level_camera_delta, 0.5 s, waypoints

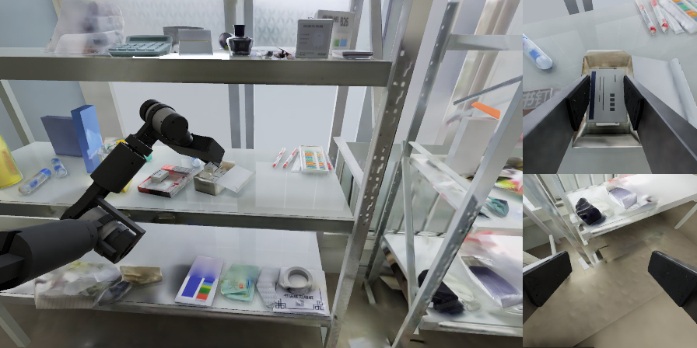R 611 685 227, 37 65 66, 86 2 -50, 86. L -163 369 759, 28 72 63, 91 1 -42, 33. Base. Head 30 29. Camera 464, 0 48 88, 100 -1 0

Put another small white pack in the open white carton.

R500500500500500500500 L512507534495499502493 B500500500 E499500
